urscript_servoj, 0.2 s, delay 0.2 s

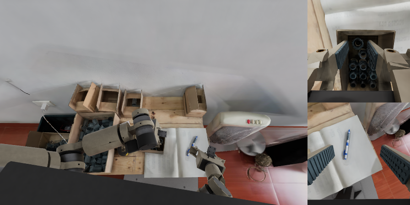R joints 98 -113 28 87 -41 -97 -109, 318 -181 137, 45 -13 -88, -28 -96 0, 76. L joints -108 -118 154 -71 1 88 23, 361 29 83, 2 -20 -98, -100 -1 -1, 34. Base. Head 8 62. Camera 174 8 831, 46 10 -88, 14 -99 -3
servoj([1.7181, -1.9733, 0.4831, 1.5097, -0.7184, -1.6981, -1.8998]) # right
rq_move(0) # right
servoj([-1.8930, -2.0532, 2.6938, -1.2412, 0.0240, 1.5353, 0.3965]) # left
rq_move(141) # left
set_base([0.000, 0.000, 0.0000])
set_head([0.1399, 1.0803])

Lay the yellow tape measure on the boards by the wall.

servoj([-1.8439, -1.9853, 2.7138, -1.5888, 0.0484, 1.7921, 0.3389]) # left
rq_move(109) # left
set_base([0.000, 0.000, -0.0012])
